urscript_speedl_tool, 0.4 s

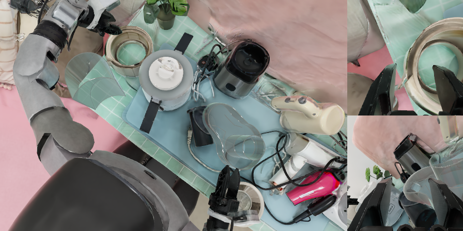R 142 620 -22, 28 -1 96, 67 72 -19, 41. L -169 664 394, 46 86 23, 50 -4 -86, 39. Camera 765, 0 98 19, 100 0 0

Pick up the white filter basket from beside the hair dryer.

speedl(in_tool([0.025, 0.200, -0.221, -1.48, 0.12, 0.30]), a=5) # right
rq_move(128) # right
speedl(in_tool([0.000, 0.000, 0.000, 0.00, 0.00, 0.00]), a=5) # left
rq_move(126) # left
